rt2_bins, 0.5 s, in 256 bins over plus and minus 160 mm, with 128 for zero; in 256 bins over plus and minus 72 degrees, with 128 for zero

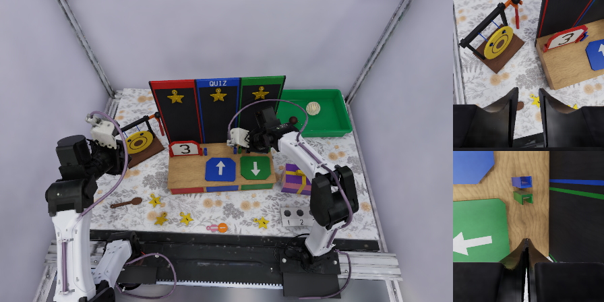R 388 -108 128, 30 45 -84, 94 3 35, 0. L 237 300 300, 83 -19 -52, -21 -98 2, 28. Camera -148 -20 999, 51 1 -86, 4 -100 1

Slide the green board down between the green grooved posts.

0 128 128 128 128 128 128 255 121 138 133 129 130 144 170
